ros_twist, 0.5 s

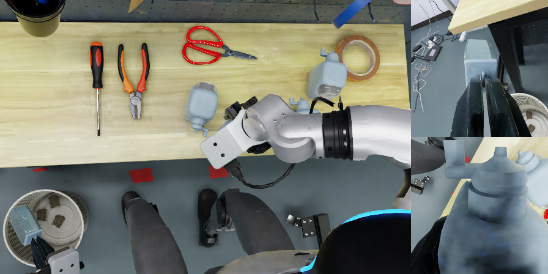R 231 7 153, -1 0 -100, 81 59 -1, 60. L 28 366 35, 74 53 -42, 28 -81 -52, 3. Camera 148 202 876, 10 -18 -98, 0 -98 18

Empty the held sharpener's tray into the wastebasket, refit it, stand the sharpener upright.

right_twist: {linear: {x: 0.000, y: 0.000, z: 0.000}, angular: {x: 0.00, y: 0.00, z: 0.00}}
right_gripper: {position: 0.020}
left_twist: {linear: {x: 0.008, y: -0.021, z: 0.010}, angular: {x: 1.34, y: 0.76, z: -0.83}}
left_gripper: {position: 0.000}
